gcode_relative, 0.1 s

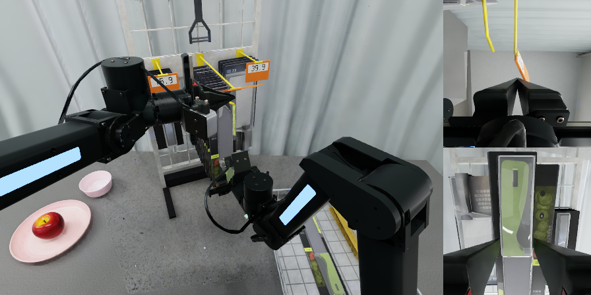R 437 -39 258, 95 30 -10, -30 95 0, 44. L 358 -32 517, 31 -95 -2, 2 -1 100, 0. Camera -57 3 709, 80 -4 -60, -6 -100 -1

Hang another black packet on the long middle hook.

T1 G91 G1 X0.0 Y0.0 Z0.0 A0.0 B0.0 C0.0 S67.3
